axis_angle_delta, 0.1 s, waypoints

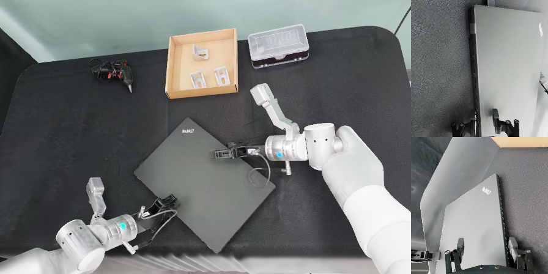R 506 -73 41, 21 88 -43, 53 -47 -70, 69. L 363 59 23, 48 -43 -77, 57 -52 64, 27. Camera 136 -222 873, 43 21 -88, 4 -98 -21

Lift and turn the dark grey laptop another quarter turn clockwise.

right position: -0.7 0.5 0.0; rotation: -0.05 0.78 -0.62 0.6; gripper: 7.0
left position: 0.4 -0.4 0.2; rotation: -0.23 -0.17 -0.96 0.5
